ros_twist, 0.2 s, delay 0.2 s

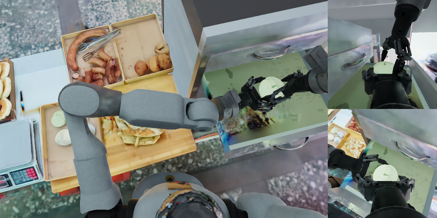R 401 -326 501, 26 22 -94, 66 -75 0, 101. L 404 -337 501, 38 -90 -21, -92 -39 0, 84. Camera 91 46 1241, 31 0 -95, -1 -100 0

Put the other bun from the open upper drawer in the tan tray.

right_twist: {linear: {x: -0.034, y: -0.031, z: 0.134}, angular: {x: 0.00, y: 0.00, z: 0.00}}
right_gripper: {position: 0.102}
left_twist: {linear: {x: 0.000, y: 0.000, z: 0.000}, angular: {x: 0.00, y: 0.00, z: 0.00}}
left_gripper: {position: 0.083}
